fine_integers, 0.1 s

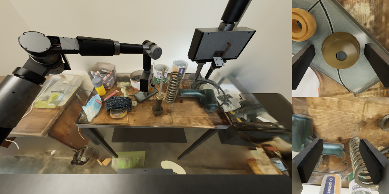R 475 -228 257, -1 -1 -100, -8 100 -1, 39. L 614 -9 26, 1 0 -100, -98 21 -1, 55. Base. Head 0 48. Camera 144 -2 496, 67 0 -74, 0 -100 0
47523,-22846,25671,1233,-31308,217,3908,61435,-882,2607,-19750,24380,-80,5525,0,0,0,4,8380

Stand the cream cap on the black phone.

47520,-22859,25660,1243,-31305,238,3898,61178,-789,2965,-19861,24270,15,5582,-1,0,0,0,8370
